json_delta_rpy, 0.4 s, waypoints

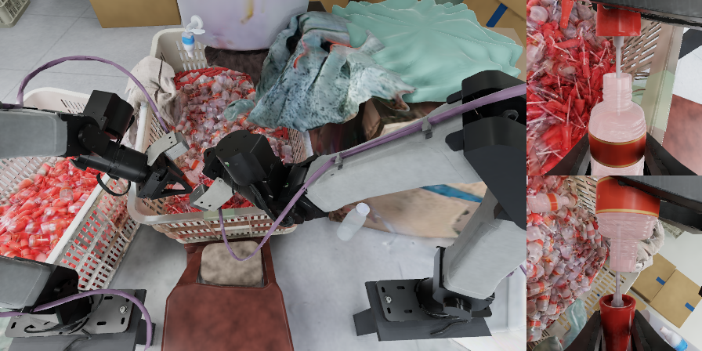R 269 90 479, 72 56 -40, -6 64 77, 18. L 229 152 434, 4 -73 -68, -88 -35 32, 29. Camera -77 13 912, 56 -5 -82, -4 -100 3

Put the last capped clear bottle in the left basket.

{"right": {"position": {"x": -10.4, "y": 16.1, "z": -11.9}, "rotation": {"roll": 0.2, "pitch": 0.1, "yaw": -0.7}, "grip": 0.00}, "left": {"position": {"x": -1.0, "y": -0.3, "z": -1.7}, "rotation": {"roll": -0.1, "pitch": 0.9, "yaw": 0.4}, "grip": 0.00}}
